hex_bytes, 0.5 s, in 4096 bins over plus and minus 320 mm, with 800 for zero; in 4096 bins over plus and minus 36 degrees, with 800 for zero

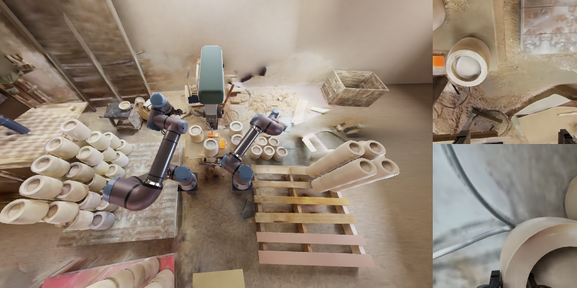R 632 1408 1049, 0 100 -1, -25 -1 -97, 28. L -314 784 719, -3 88 48, -100 -2 -2, 88. Camera 1534, 0 86 51, 100 0 0

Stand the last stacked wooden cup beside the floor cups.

800804802800800800FF9800800800800800800000
